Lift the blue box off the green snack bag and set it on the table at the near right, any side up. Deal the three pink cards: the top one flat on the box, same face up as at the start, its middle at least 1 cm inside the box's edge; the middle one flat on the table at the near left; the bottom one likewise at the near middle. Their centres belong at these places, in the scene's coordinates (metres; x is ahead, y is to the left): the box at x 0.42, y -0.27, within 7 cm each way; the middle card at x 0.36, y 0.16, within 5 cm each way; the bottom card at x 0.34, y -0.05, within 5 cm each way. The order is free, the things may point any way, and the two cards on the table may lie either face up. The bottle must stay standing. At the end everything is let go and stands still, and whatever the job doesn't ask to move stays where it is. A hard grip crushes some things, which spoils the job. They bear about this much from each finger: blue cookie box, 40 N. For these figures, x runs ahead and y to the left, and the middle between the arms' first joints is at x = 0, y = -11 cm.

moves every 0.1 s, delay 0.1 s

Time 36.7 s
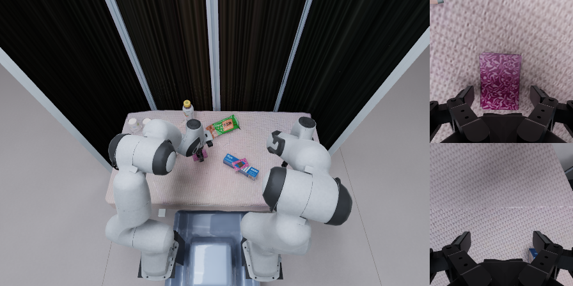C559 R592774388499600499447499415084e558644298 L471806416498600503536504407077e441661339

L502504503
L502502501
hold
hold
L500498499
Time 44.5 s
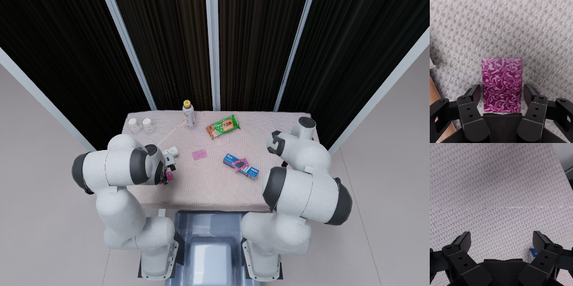C559 R592774388499600499447499415084e558644298 L424806380498600503537503407068e427649320

L512476508500500500509
L522468515
L542469529
L558474539498499500500
L569483546497498500500
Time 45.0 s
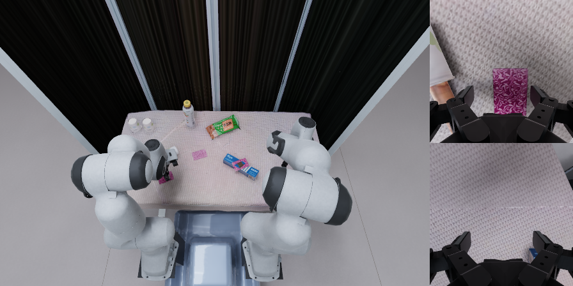C559 R592774388499600499447499415084e558644298 L432799388498600504535505407077e429648319

L573492550496498499500
L570500550496497500500
L565505548496497500500
L557510544496497500500
L551512541496498501500
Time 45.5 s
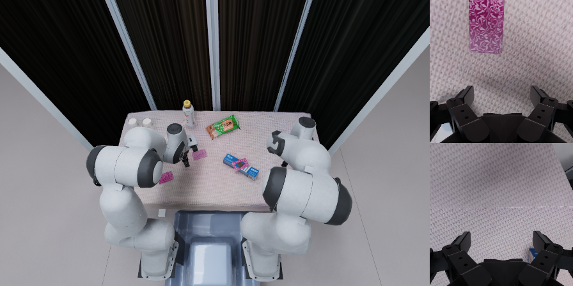C559 R592774388499600499447499415084e558644298 L458796406500600503535503406077e435652326

L542516535496498501500
L536519530497498502500
L525522521497498502500
L516524514497498502500
L508521507498497502500
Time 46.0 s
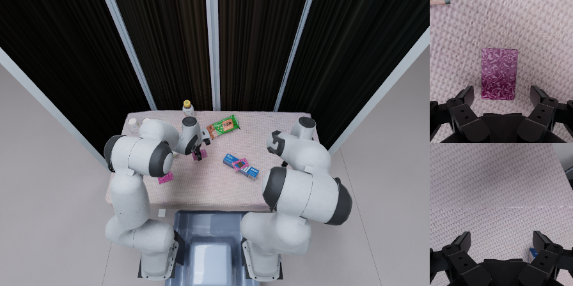C559 R592774388499600499447499415084e558644298 L471803416501600501535501406077e440659337

L503516504499497502500
L501508503
L501501504
L502497504
L502496503
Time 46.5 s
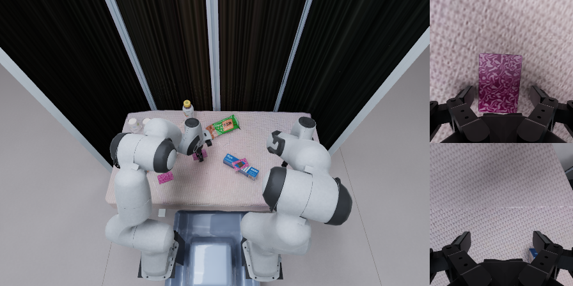C559 R592774388499600499447499415084e558644298 L471808416500600499536499407077e441663342

L502496502
L502497502
L502497502
L501497501
L500498500
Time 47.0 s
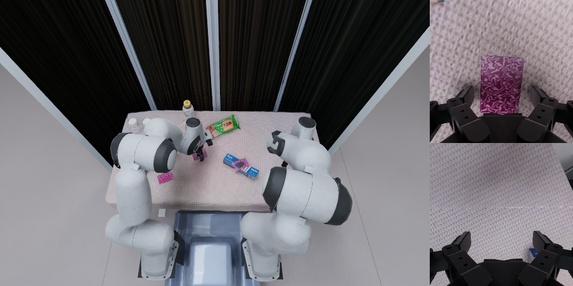C559 R592774388499600499447499415084e558644298 L472808417499600500537501407077e442663342

L499498499
L498498499
L499498499
L499498499
L500498499
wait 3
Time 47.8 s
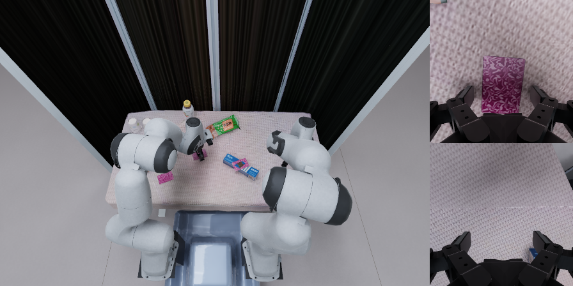C559 R592774388499600499447499415084e558644298 L472807417499600501538501407077e442663341

L499500498
L499500498
L499500498
L499500498
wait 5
L500500500499501500469
L500501500499501500469
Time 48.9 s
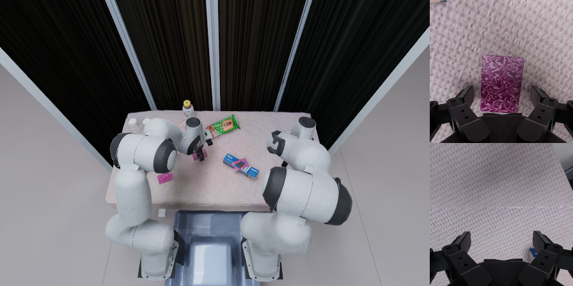C559 R592774388499600499447499415084e558644298 L471807417499600501538501407074e442663341

L500501500499501500473
L500501500499501500481
L500501500499501500490
L500503498
L500503498
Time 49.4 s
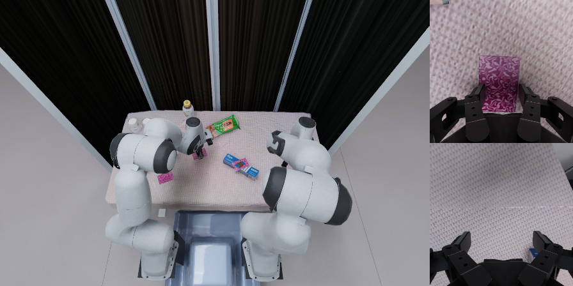C559 R592774388499600499447499415084e558644298 L471807417499600501537501407047e442662341

L500503499
L500503499
L500503500
L500503500
L500503500
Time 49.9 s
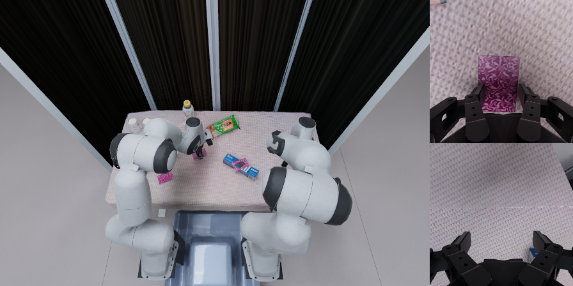C559 R592774388499600499447499415084e558644298 L471807417499600500537501407047e441662341

L501503500
L501503500
L501503501
L501503501
L501503501
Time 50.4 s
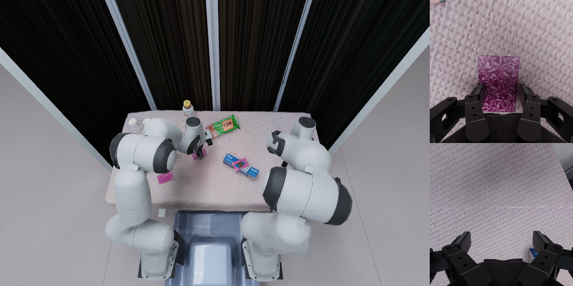C559 R592774388499600499447499415084e558644298 L471807417499600500537500407047e441663341

L501503501
L501503501
L501503501
L501503501
L501503501500499499531
L501503501500499499531
L501502501500499499527
L501501502501499499519
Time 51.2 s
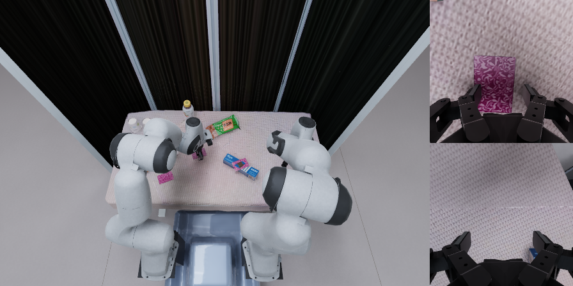C559 R592774388499600499447499415084e558644298 L471808416499600499537500407066e441663341

L501499503501500499511
L502497504
L502496504
L502496503
L502497501
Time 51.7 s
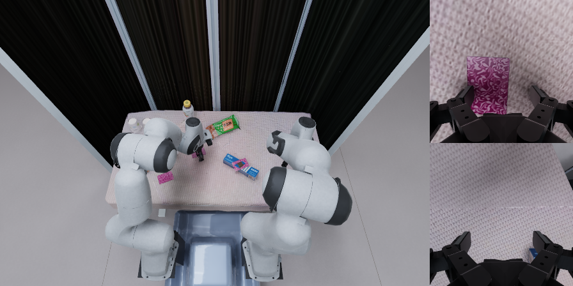C559 R592774388499600499447499415084e558644298 L471808417499600499537499407077e441663342

L501498501
L501498500
hold
hold
L499499498
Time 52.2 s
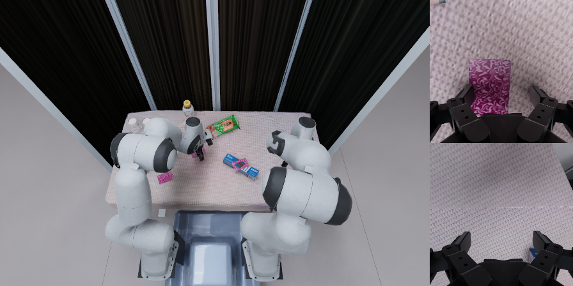C559 R592774388499600499447499415084e558644298 L472808417499600500537500407077e441663342

L499499498
L500499499500503501500
L501500500500507501500
L501500500500507501500
L500500500500505501500
hold
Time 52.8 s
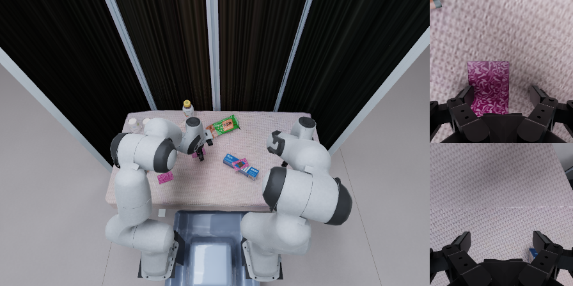C559 R592774388499600499447499415084e558644298 L472808417500600500532500405077e441663342

hold
hold
hold
hold
L497494502
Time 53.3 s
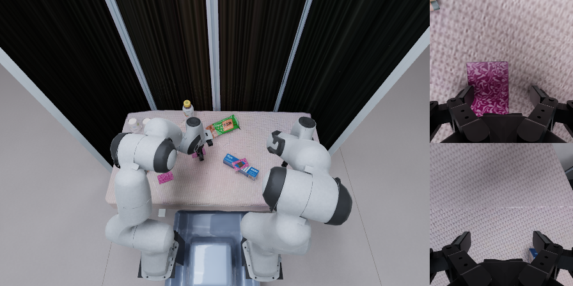C559 R592774388499600499447499415084e558644298 L472808417499600500530500405077e441663342

L496487504500498500500
L493490510
L490494514500497500500
L492501510
L495507506
